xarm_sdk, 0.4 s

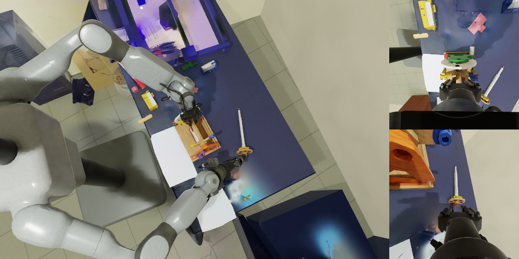R 750 -217 68, 72 20 -67, 70 -12 71, 32. L 576 7 132, 3 -25 -97, 99 11 1, 21. Camera 461 -308 1344, 9 23 -97, 93 -36 0
right.set_servo_cartesian([749.9, -217.1, 67.6, 133.4, -13.0, 93.4])
right.set_gripper_position(309)
left.set_servo_cartesian([576.3, 6.8, 132.4, 179.6, 14.6, 96.2])
left.set_gripper_position(199)

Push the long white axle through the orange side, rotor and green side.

right.set_servo_cartesian([763.7, -212.7, 53.0, 133.5, -12.9, 93.5])
right.set_gripper_position(317)
left.set_servo_cartesian([576.3, 7.0, 132.3, 179.6, 14.7, 96.2])
left.set_gripper_position(0)
